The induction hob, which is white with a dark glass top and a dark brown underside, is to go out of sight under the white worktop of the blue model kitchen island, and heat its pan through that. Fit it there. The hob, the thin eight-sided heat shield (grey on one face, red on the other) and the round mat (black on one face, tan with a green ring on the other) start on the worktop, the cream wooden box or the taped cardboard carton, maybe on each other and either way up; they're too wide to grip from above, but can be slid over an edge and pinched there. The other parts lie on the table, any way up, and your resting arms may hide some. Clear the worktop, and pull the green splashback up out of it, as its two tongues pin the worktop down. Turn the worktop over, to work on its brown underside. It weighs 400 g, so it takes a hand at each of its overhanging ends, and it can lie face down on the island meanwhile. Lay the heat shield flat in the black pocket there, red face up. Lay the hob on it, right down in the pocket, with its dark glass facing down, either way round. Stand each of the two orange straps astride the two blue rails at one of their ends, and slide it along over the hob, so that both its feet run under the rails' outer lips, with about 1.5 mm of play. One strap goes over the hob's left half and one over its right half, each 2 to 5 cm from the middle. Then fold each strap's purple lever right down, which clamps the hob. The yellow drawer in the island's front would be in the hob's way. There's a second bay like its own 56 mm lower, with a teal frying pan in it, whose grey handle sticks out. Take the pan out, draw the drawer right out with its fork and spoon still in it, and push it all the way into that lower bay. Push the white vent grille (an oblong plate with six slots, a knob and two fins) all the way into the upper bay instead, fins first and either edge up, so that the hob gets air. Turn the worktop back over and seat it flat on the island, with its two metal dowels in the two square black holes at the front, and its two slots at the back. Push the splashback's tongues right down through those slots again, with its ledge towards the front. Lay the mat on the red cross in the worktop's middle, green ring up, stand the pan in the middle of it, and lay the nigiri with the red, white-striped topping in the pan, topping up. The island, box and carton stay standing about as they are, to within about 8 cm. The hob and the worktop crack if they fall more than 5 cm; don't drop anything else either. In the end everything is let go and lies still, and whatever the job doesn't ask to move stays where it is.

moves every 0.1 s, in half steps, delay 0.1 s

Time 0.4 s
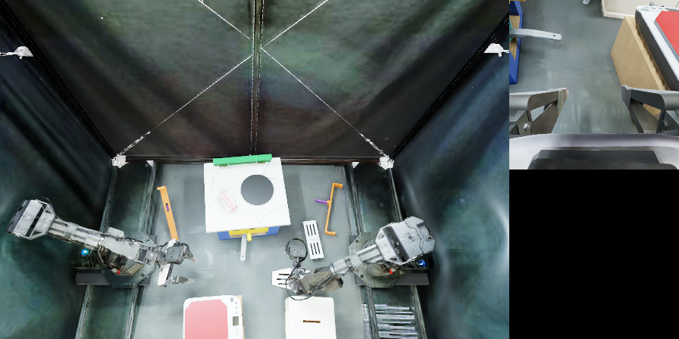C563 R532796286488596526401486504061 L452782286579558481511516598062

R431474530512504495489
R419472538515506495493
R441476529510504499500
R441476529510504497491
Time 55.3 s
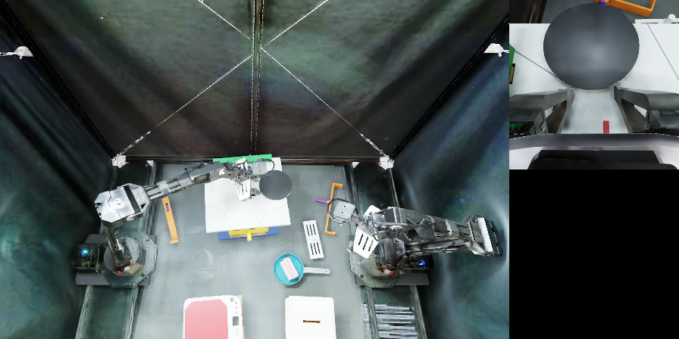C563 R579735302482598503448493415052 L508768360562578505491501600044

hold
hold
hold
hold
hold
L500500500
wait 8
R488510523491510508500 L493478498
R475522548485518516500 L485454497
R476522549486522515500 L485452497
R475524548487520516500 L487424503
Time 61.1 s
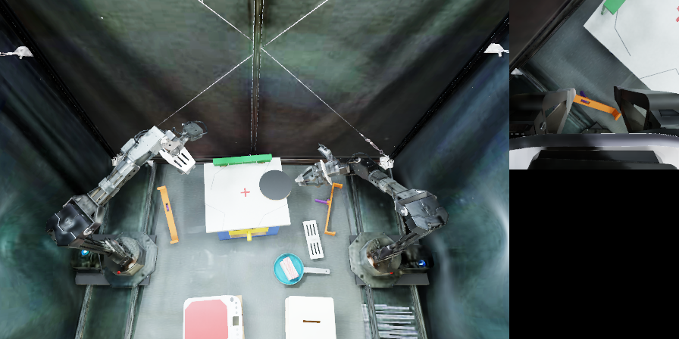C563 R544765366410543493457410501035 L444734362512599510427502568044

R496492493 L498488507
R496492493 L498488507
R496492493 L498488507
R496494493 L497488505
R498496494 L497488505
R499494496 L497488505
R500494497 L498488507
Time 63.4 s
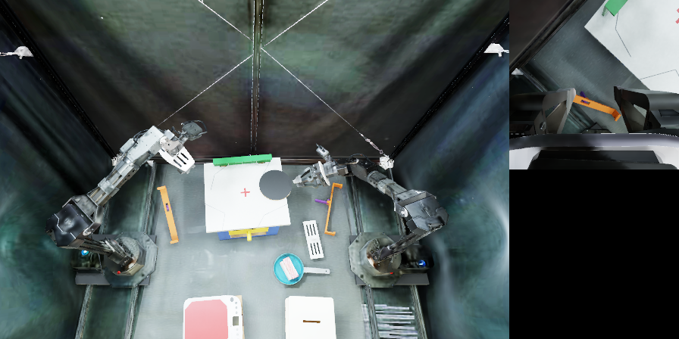C563 R541764365410542492458409499035 L443733362513599511426502568044

R480510507 L498490504
R480512507 L500492503
R482508507 L500494503
R484504509
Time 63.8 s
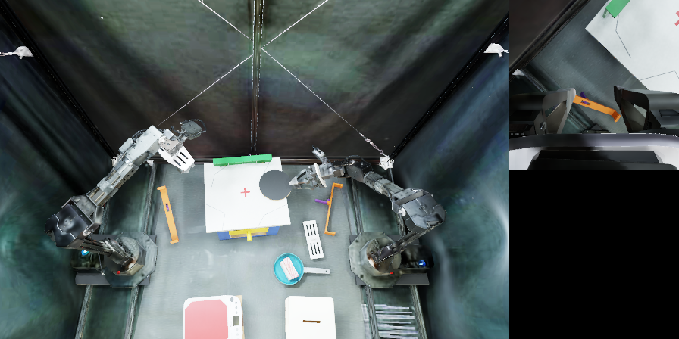C563 R538766364410543492457410500035 L443732363514598512426502567044

R487504509
R484506509
R484506509
R485504507
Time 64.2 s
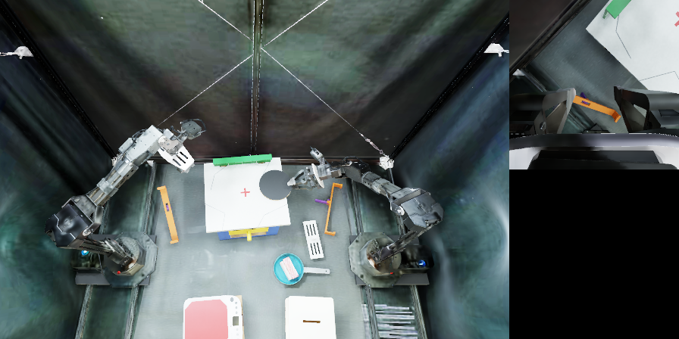C563 R537767364410543492457410500035 L443732363514598512426502567044

R489502509
R493500511
R495500510
R498502510
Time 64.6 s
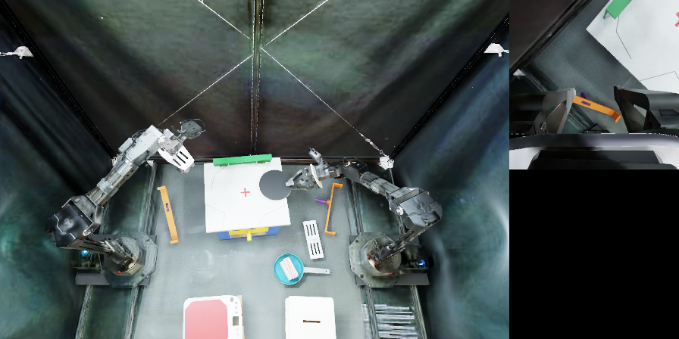C563 R535768364410543492457410500035 L443732363514598512426502567044

R498502510
R496500511
R495500510
R497500508
R498500510501502502479
R498500510501502502479
R498500510501502502473
R497502508500500500484
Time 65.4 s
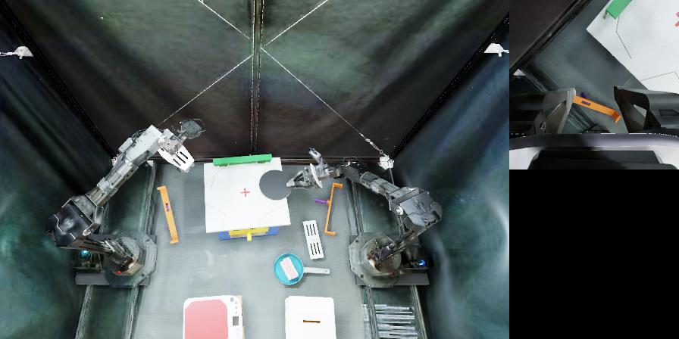C563 R535767364409542492458409500014 L443732363514598512426502567044

R498504507502500499489
R500506506502500499490
R501504507502500499490
R501506507
R500506506
R498506504
R500506506
R500506506
R500506506
R500506506
R500506506
R500504506
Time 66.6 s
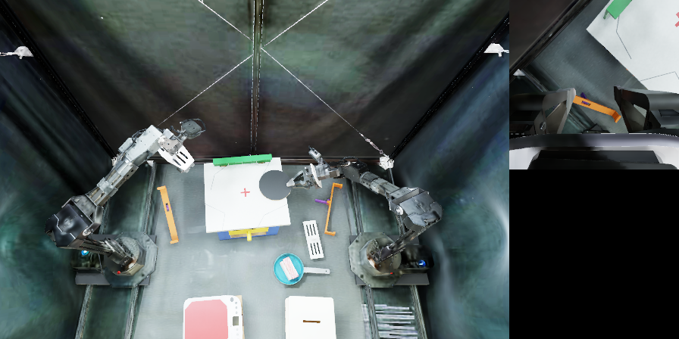C563 R535767364409541492459409499011 L443732363514598512426502567044

R500504506
R500504503
R501504502
R501504502
R501504502
R501504502
R500504503
R501504502
R501470502
R501436502
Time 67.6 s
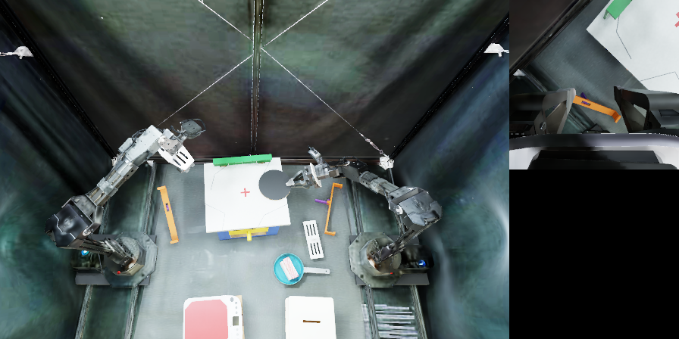C563 R535767365409542492458409499011 L443732363514598512426502567044

R505422478500488503490
R507424452498476507491
R510448431495468510492
R512466421495464510493
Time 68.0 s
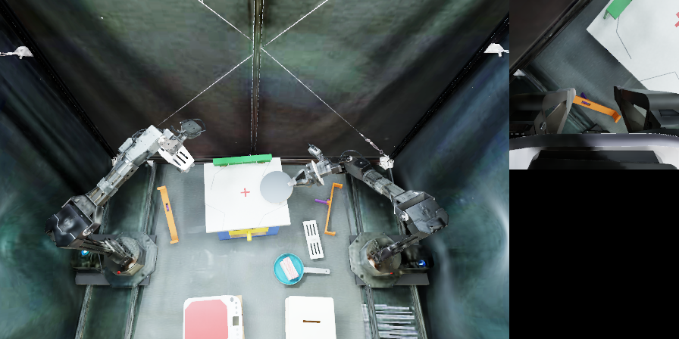C563 R536757358411540481459409496007 L443732363514598512426502567044

R510478438497472508494
R510486431495472507494
R512492419494468508494
R510492423492470507494
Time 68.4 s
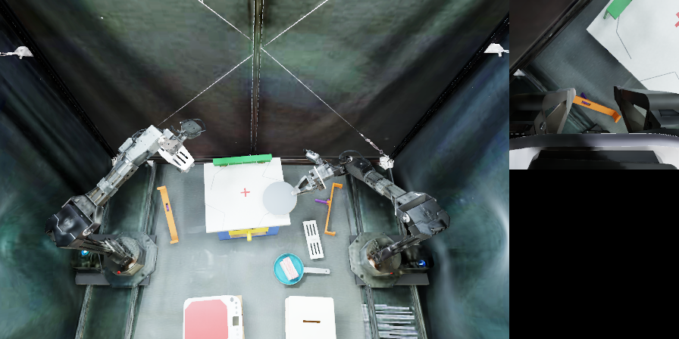C563 R538755347414537464464407491007 L443732363514598512426502567044

R510494420492470507494
R512496416492470507494
R513496420492472507494
R515496419492470507494
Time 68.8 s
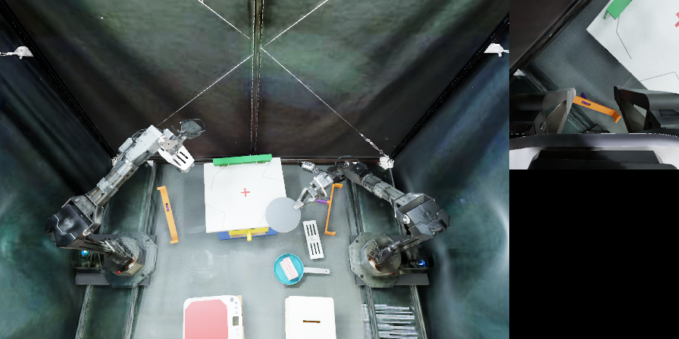C563 R540755335420533449468406489007 L443732363514598512426502567044

R515498416492468507494
R513498420492472507494
R515500419492470507494
R517500415492468507494
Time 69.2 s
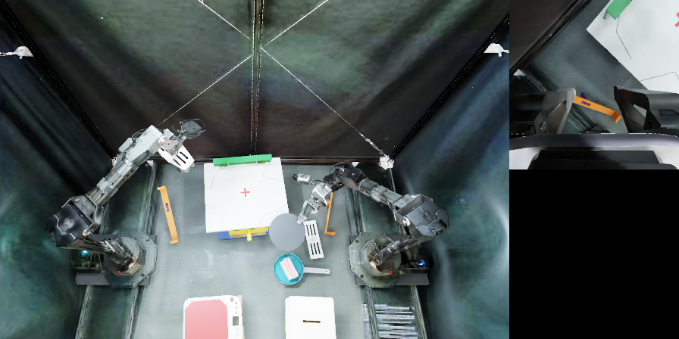C563 R543756321431529434474404486007 L443732363514598512426502567044

R516498423492472507494
R516500420491470505494
R519502418490468506494
R517502425490470503494
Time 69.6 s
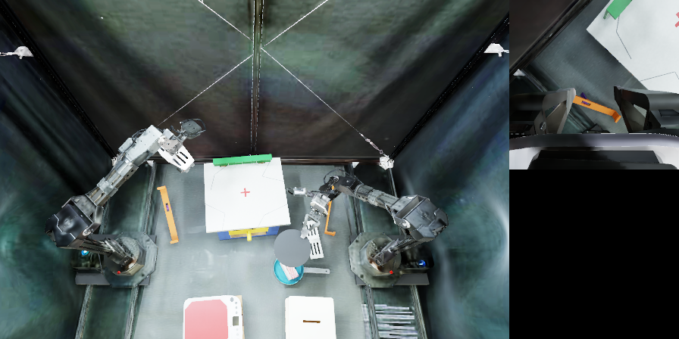C563 R545756309442525423480403484007 L443732363514598512426502567044

R519504421489470502494
R519506418488468505494
R518504426490472503494
R520506425490470503494
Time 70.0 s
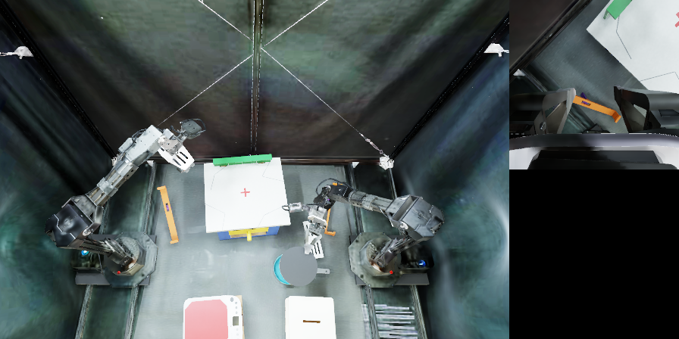C563 R548757296457521412486402484007 L443732363514598512426502567044

R520506422490468503494
R518506432490472503494
R520510428489470502494
R518514432489470502494
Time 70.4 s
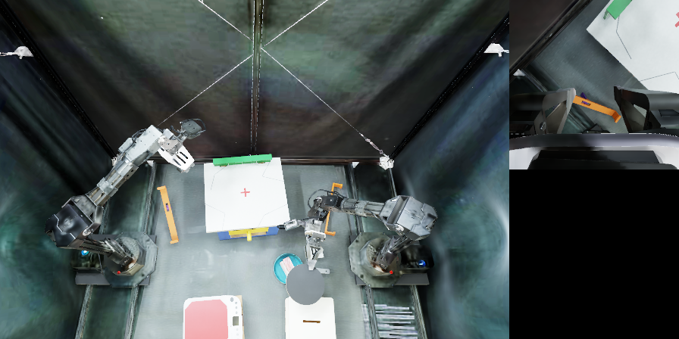C563 R551759284473517405492401485007 L443732363514598512426502567044

R518512438489474502494
R515516453490478501494
R510518465491482502494
R509518471493484501494
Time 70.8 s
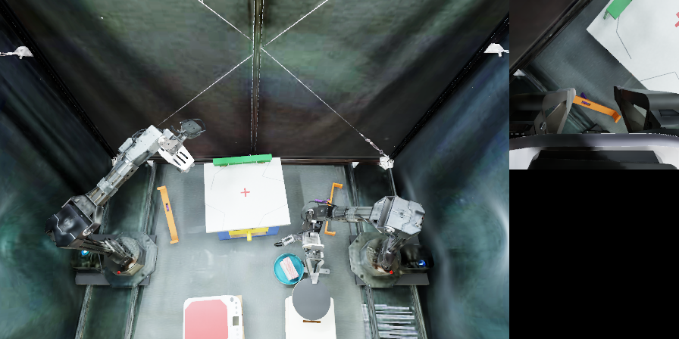C563 R554763275488512401495401488007 L443732363514598512426502567044

R506514476496488501494
R502512487496494501494
R500512494
R499510498
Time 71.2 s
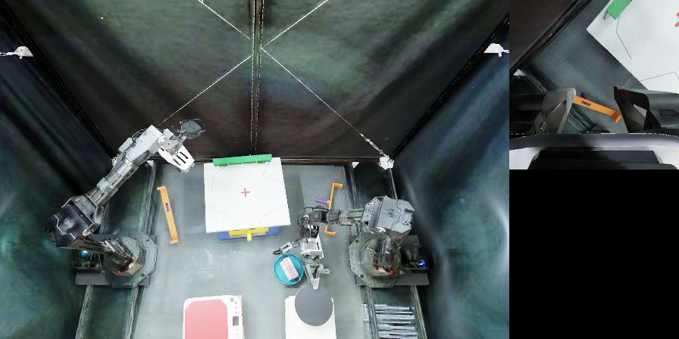C563 R555767271495510401497401490007 L443732363514598512426502567044

R499508498
R499508498
R499508498
R500508497
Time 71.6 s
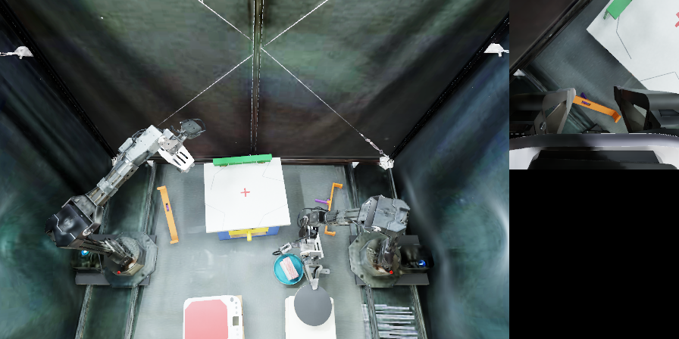C563 R555769271495510401497401490007 L443732363514598512426502567044

hold
hold
R502496499
R502494499
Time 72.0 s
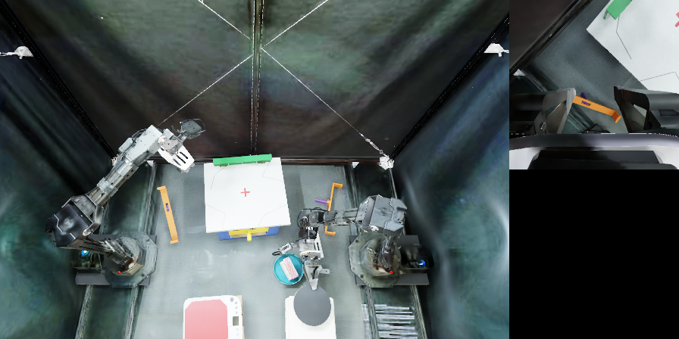C563 R555770271495510401497401490007 L443732363514598512426502567044

R502496499
R502496499
R502496499
R502496499
R502496499
R502496499
R502496499
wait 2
R503514500500500494494
R507528502501500489494
